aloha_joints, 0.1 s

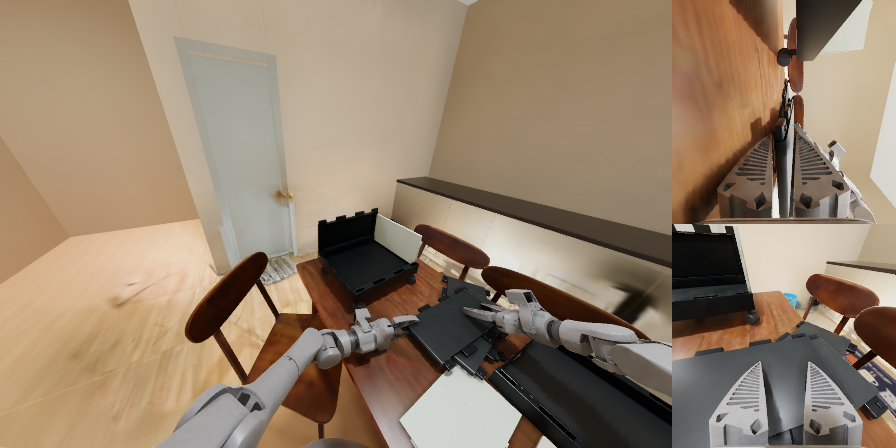R joints -80 -69 12 -84 60 -14 21, 548 -532 65, 78 16 -60, 20 -98 0, 78. L joints 32 -3 28 -49 -74 41 -24, 496 -273 43, 33 -93 -13, 4 -12 99, 39. Base. Camera 39 24 669, 90 -1 -44, -1 -100 2
[0.562, -0.057, 0.483, -0.856, -1.285, 0.711, -0.427, 0.32, -1.390, -1.206, 0.203, -1.470, 1.041, -0.244, 0.369, 0.65, 0.000, 0.000, 0.000]

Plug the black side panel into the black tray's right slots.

[0.536, -0.080, 0.492, -0.805, -1.275, 0.693, -0.444, 0.33, -1.373, -1.183, 0.208, -1.469, 1.004, -0.272, 0.381, 0.67, 0.000, 0.000, 0.000]
